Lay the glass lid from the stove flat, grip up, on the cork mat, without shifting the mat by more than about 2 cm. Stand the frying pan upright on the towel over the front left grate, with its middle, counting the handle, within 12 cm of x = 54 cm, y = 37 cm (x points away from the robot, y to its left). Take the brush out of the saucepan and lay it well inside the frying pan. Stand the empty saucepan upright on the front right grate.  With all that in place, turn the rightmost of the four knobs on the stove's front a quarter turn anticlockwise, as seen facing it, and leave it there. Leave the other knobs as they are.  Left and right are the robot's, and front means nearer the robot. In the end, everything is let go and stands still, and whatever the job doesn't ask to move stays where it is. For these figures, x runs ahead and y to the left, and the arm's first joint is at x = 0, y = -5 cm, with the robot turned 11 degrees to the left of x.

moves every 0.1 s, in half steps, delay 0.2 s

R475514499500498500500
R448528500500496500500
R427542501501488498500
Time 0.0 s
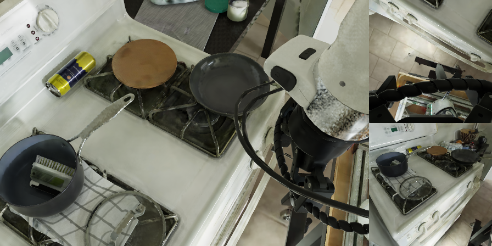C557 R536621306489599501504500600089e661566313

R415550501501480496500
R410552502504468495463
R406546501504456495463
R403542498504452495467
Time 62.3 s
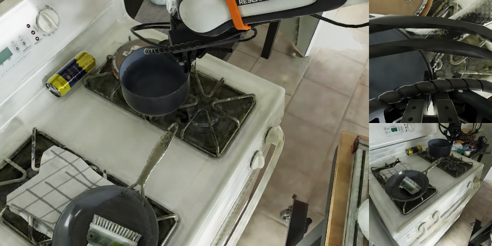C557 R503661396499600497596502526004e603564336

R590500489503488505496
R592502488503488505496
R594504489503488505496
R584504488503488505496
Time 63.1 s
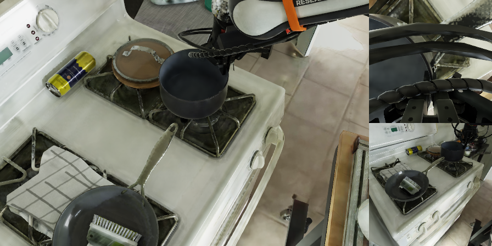C557 R524663395499600497595502531004e619560333

R526516495503492505496
R519512497505492505496
R513512497505492504496
R509512496505492504496
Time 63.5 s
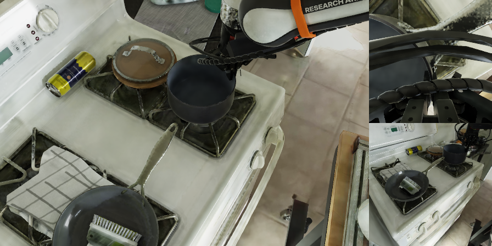C557 R528667395499600496595502531004e622560332

R509514496503492503496
R507516496503494503496
R507512498503494503496
R504508499503494503496
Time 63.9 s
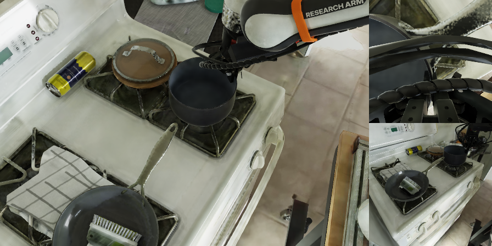C557 R529670394498600497595503532004e622560332

R504506499503494503496
R504506499503494503496
R505506497503494503496
R507506498503494503496
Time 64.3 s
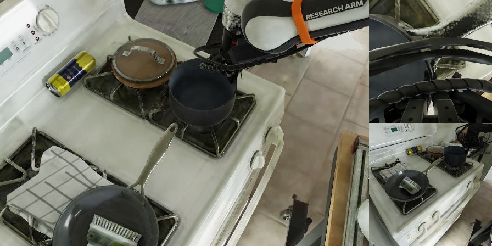C557 R529670394498600497595503532004e622560332

R507504498502494501496
R509504496
R507504496
R507504496
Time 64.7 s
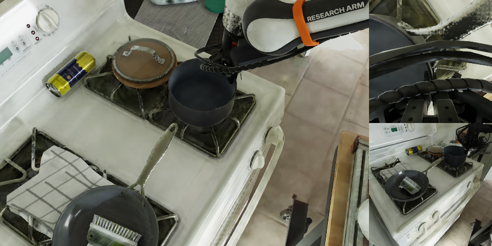C557 R529670394497600498594504534004e623560332

R505502497
R505502497
R502502499
hold
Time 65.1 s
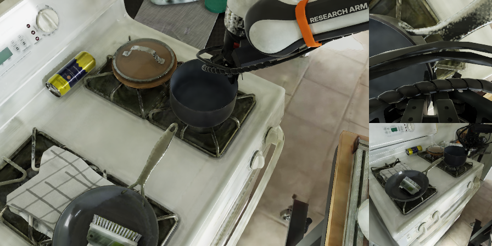C557 R529670394497600498594504535004e623560332

hold
R501502498500500500538
R501502498500500500538
R501504498500500500535
R500502500500500500526
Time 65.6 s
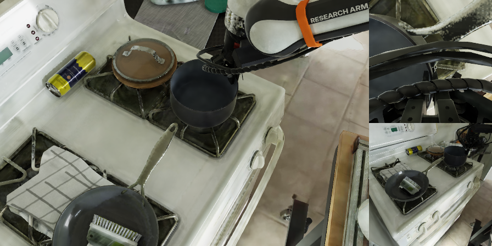C557 R530670394497600498594504535016e624560332

R499502502500500500517
R499502502500502500507
hold
hold
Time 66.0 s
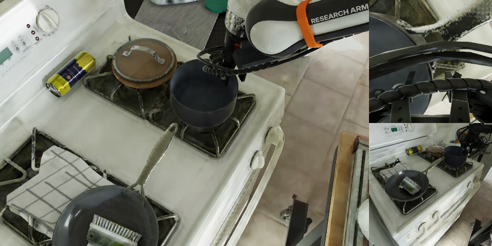C557 R530670394497600498594504535043e624560332

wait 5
R498466499494496500500
R498432499489490501500
R512396493479480502500
R523368485467470506500
R549392472463468506500
R568426463465470507500
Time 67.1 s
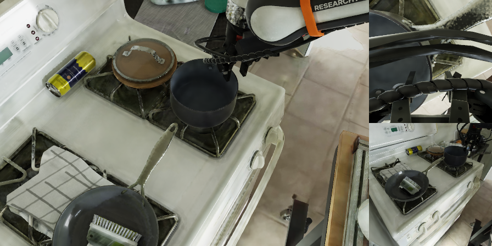C557 R531661393497600492591506541042e627559331

R581462454467470506500
R561482459476478504500
R563502453476478506500
R566516448476478506500
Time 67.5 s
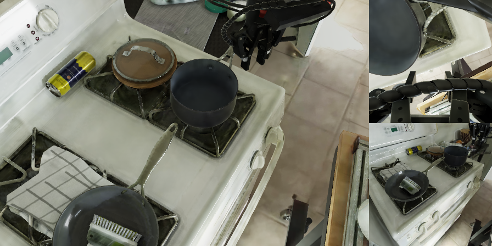C557 R540652390497598479586513550042e633559330

R576526442471476507500
R560520454478482506500
R557530458475480508500
R553540457471476509500
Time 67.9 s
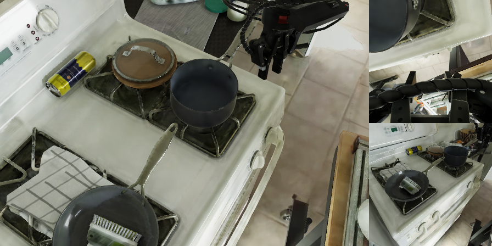C557 R551656384500595468580520557042e638560330

R553548457469474508500
R550560460469474508525
R547570465469476506525
R542578468469476506522
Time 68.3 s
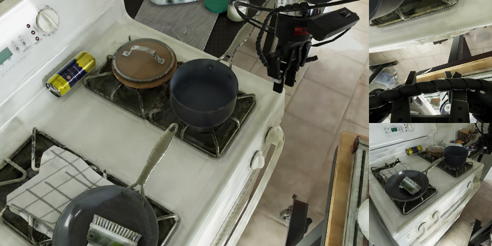C557 R558662380501591459573527562043e640560330

R530562475474480503513
R527564478474480503500
R524568480474478503500
R526576480472476505500
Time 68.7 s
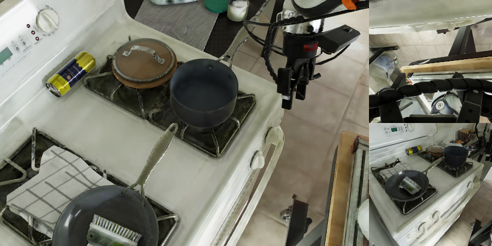C557 R566674375505585448565537566067e635560333

R522576481473484509500
R514574485473492513500
R507564489475506524500
R501556496475518532500
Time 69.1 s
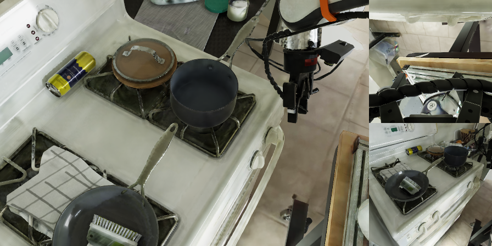C557 R571684372507578438558547566068e626560337

R499552502477528537500
R499548504479534540500
R496548505478536542500
R494548507480536542500
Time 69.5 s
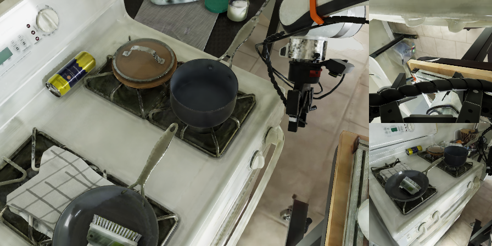C557 R572692370488569429556564553067e618562342

R492548506481536540500
R492548506479534540500
R492546506477534539500
R493546511476534541500
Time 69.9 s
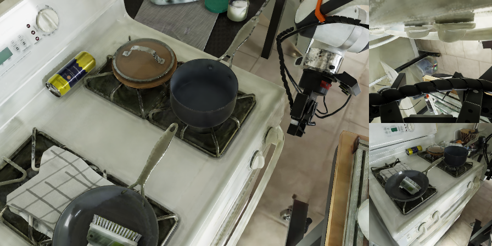C557 R571699369461557427550579535067e611566348

R491544512478534542500
R488542513478534542500
R476538520485528533500
R465532528490520522500
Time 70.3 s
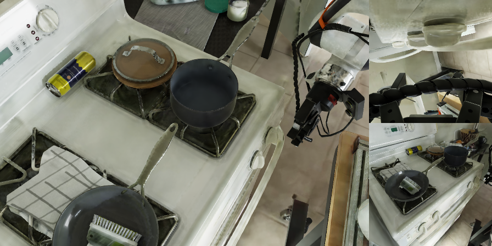C557 R571704368438538431538591516067e602573359

R460526531496512515500
R463514527499506512500
R465506528499504510500
R472502528500504508500
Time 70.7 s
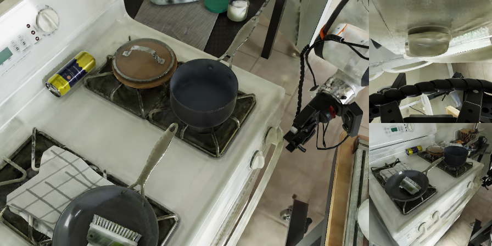C557 R567709369429530436532594509067e597580367

R473500530500506508500
R475500530500506508500
R473500530498508508500
R476502529498506508500
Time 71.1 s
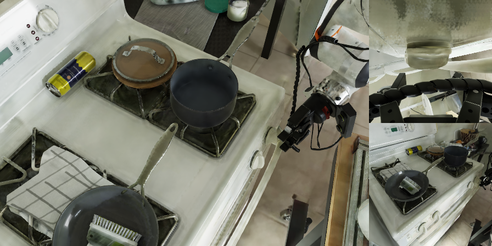C557 R564709370428529437531595508067e596582368

R479502523498504506500
R484500521498504506500
R488498520
R488496520
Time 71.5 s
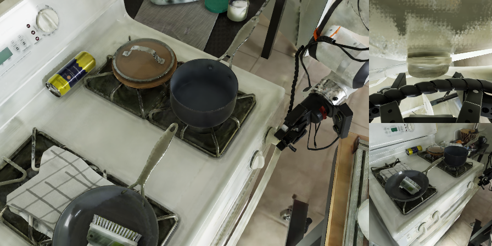C557 R563710372426527438530595507067e595583369

R490496520
R488496520
R491498516
R495502511
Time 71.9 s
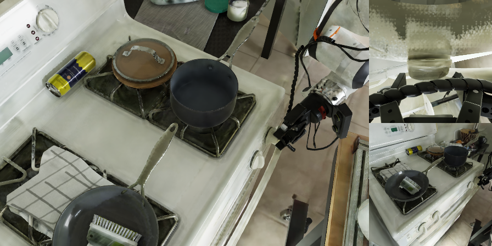C557 R562710372426527439529595506067e595583369

R499502504
hold
hold
hold
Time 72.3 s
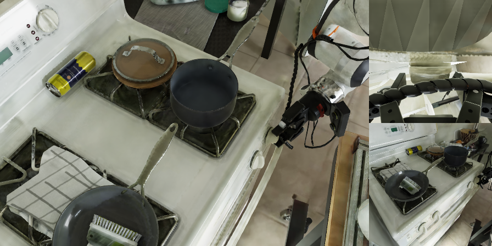C557 R561710374425525439528596506067e594584370

hold
hold
R500498500502500501460
R500498500502500501460
R500498500501500498460
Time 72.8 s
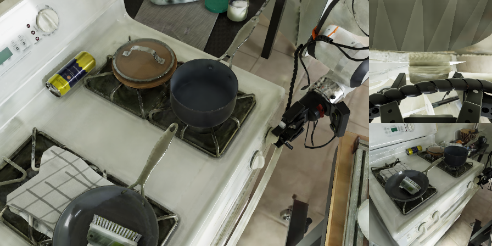C557 R561710374425525439528596506064e594585370

R500498500501500498460
R500500500501500498460
R500500500501500498460
R500500500501500498460
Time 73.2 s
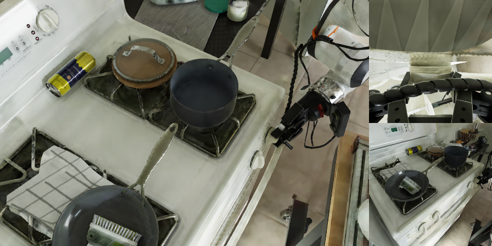C557 R561710374425525439527596506051e594585370

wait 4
R500502500510496492490
R502504501521494485490
R502504501531490479490
R502506501536488475490
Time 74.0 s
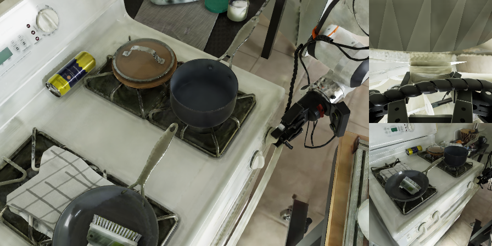C557 R561710374426527439528596508051e595582368

R504506501539486471490
R504506501539486471490
R504506501539486471490
R504506501539488471490
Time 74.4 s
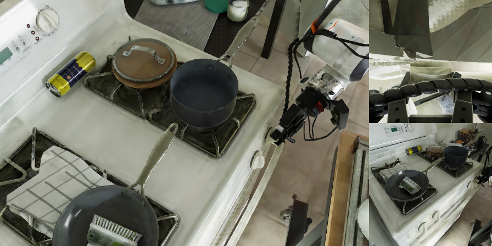C557 R562711374434546441538588527051e600574359

R504506501539488471490
R504506501539488471490
R504506501539488471490
R504506501539490471490
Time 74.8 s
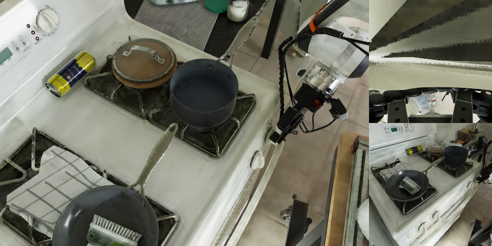C557 R562712374445565447547576545051e607567349

R504506501537490473490
R504506501537490473490
R506504502535490472490
R506504502532490474490
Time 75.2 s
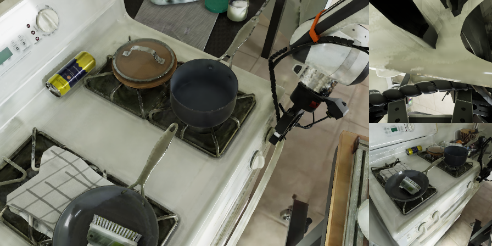C557 R563712375458581459553559561051e616562341

R506504502532492475490
R506504502529492477490
R506504502529492477490
R506504502529494477490
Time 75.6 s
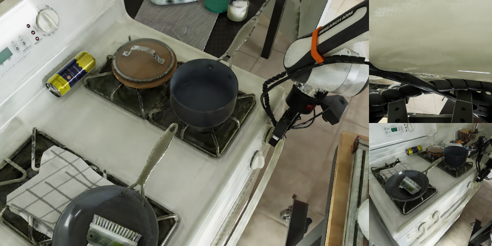C557 R563713375470591471556541572051e622561337

R506504502527494478490
R506504502526494480490
R506504502524494480490
R506504502522496481490
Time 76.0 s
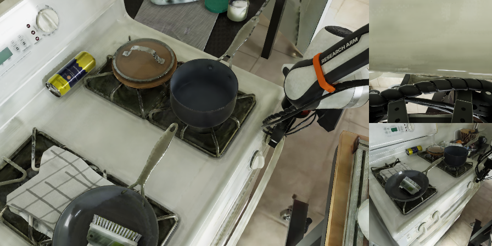C557 R564713376482597484556524579051e624560334

R506504502522496481490
R506504502522496481490
R506504502521496483490
R506504502521496483490
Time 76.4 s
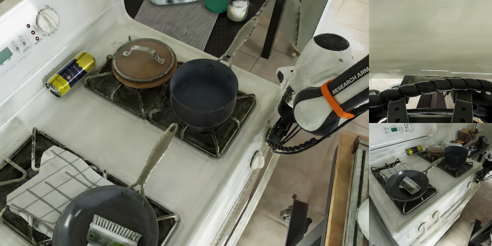C557 R564713376491600496555509583051e624560332

R506504502519496484490
R506504502519496484490
R506504502521496485490
R506504502521496483490
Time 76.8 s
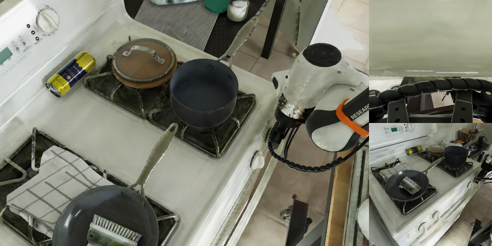C557 R564713377498600507553495585051e623559331

R506504502521496483490
R506504502522496481490
R506504502515498483490
R506504502510500486490
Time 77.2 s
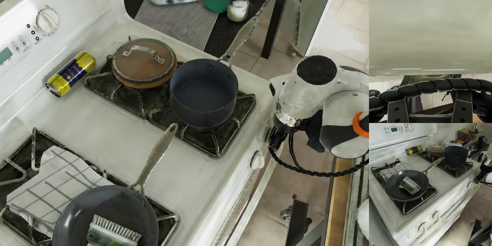C557 R565713377503598518550483585051e622559330

R504504501505500491490
R504504501502502492490
R504504499502502492490
R504504499502502492490
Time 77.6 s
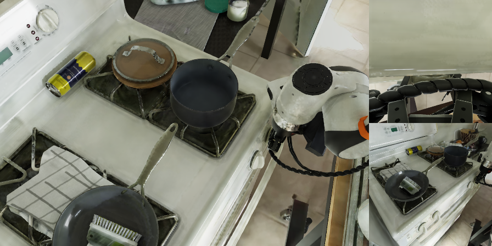C557 R565713378505598521549480585051e621560329

R504504501502502492490
R504504501
R504504501
R504504501
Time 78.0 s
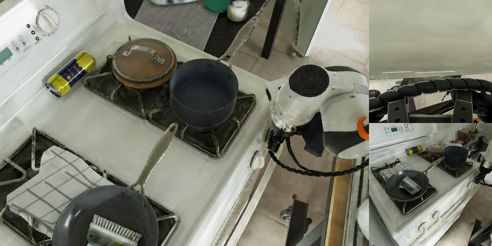C557 R565713378507597522549477584051e621560329

R504504501
R504504501499500498515
R504504501498500499515
R504504501498500499515
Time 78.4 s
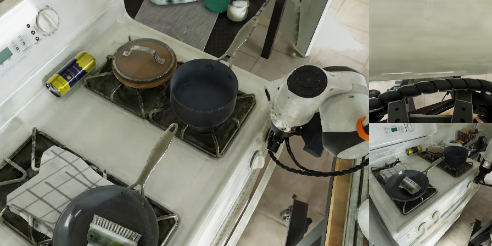C557 R565713378508597522549477584051e621560329

R502504501498498499509
R502504501
hold
hold
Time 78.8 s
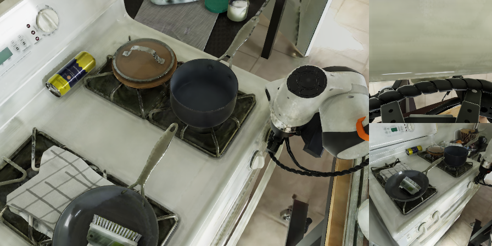C557 R565714377508597522550477584066e621560330

hold
hold
hold
hold
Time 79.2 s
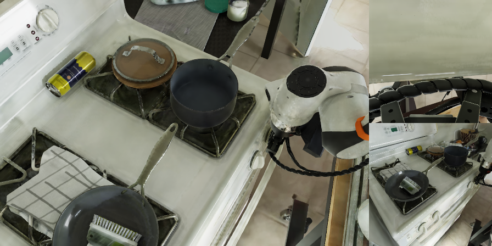C557 R565714378509597521550477584066e620560330

R501480490
R504460485
R510428480
R517400478
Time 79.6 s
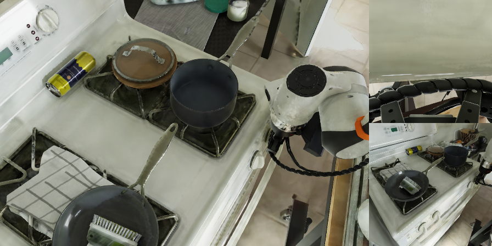C557 R565713377508598520549478585066e623559328

R521378475
R526368474
R525400476
R524438480
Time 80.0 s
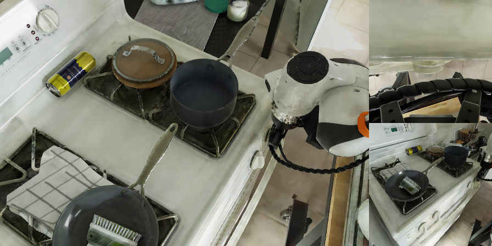C557 R564700376510597521548477585066e634559320

R524474482
R523496485
R518502488
R512502493
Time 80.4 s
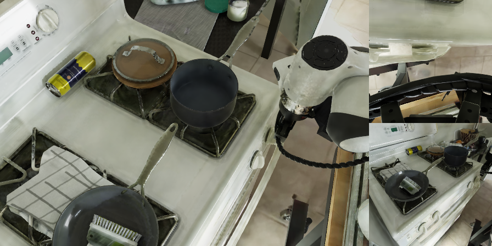C557 R565692375508597522548477585066e645561314

R507498498
R502496499
R502496501
hold
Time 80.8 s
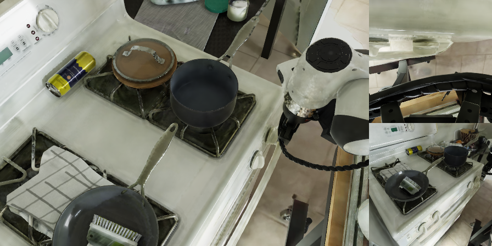C557 R567692373508597521549478584066e647561313

hold
hold
hold
hold
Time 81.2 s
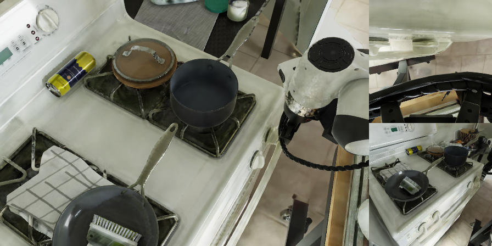C557 R567692373508597521549478584066e648562312

hold
hold
hold
hold
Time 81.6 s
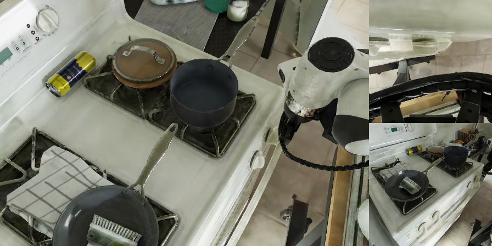C557 R567692373508597521549478584066e648562312

hold
hold
hold
hold
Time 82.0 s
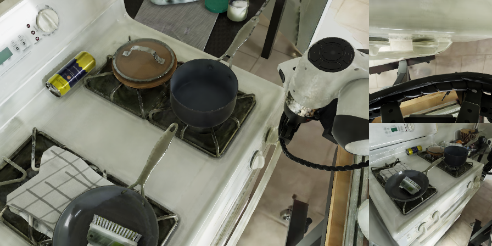C557 R567692373508597521549478584066e648562312

hold
hold
hold
hold
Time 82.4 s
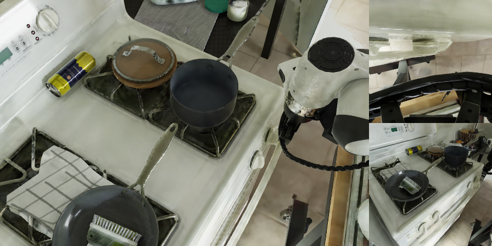C557 R567692373508597521549478584066e648562312

done
